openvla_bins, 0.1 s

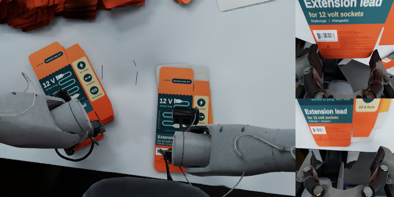R 104 160 1241, -1 18 98, 100 6 0, 112. L -167 103 1242, 6 20 98, 88 -47 5, 93. Camera 1316, 0 -17 -98

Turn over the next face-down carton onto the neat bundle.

128 127 128 128 128 127 238 127 130 136 129 126 130 169
